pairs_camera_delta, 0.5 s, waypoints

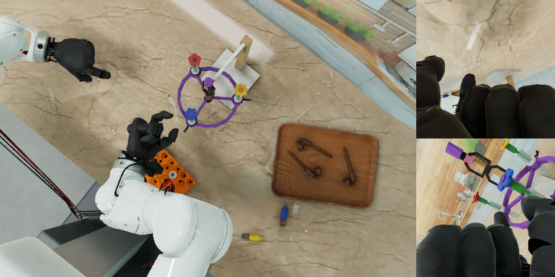R -90 -39 1116, 90 -31 31, 36 93 -10, 26, tips -28 -116 187, -10 -154 199, -24 -119 109, -11 -114 98, 0 -120 88. L -309 -175 1222, 23 39 89, 96 -24 -14, 30, tips -44 133 200, -34 165 195, -32 128 106, -16 126 95, -5 130 83. Camera 1292, 0 -11 -99

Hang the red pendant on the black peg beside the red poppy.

R: grip=+2 thumb thumb_x=+1 thumb_y=+0 thumb_z=+0 index index_x=+0 index_y=+1 index_z=+0 | L: position x=-36 y=-18 z=+13 rotation rx=+14.8 ry=-8.2 rz=+10.6 grip=+3 thumb thumb_x=+0 thumb_y=+0 thumb_z=+0 index index_x=+0 index_y=+0 index_z=+0
